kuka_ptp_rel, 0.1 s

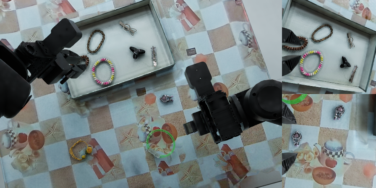R joints -28 -45 60 -111 -123 40 -78, 289 -142 36, 7 1 -100, 11 -99 0, 57. L joints -67 41 -86 -83 40 40 -32, 516 132 69, 15 -43 -89, -94 -34 1, 19. Camera 196 48 1018, 21 -5 -98, -26 -97 0

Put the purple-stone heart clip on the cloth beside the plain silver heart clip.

R: PTP_REL {A1 0.00, A2 0.30, A3 0.39, A4 0.89, A5 1.09, A6 0.59, A7 1.14}
L: PTP_REL {A1 0.37, A2 1.74, A3 0.48, A4 -4.14, A5 1.75, A6 3.11, A7 2.74}
L: GRIP(25.0)
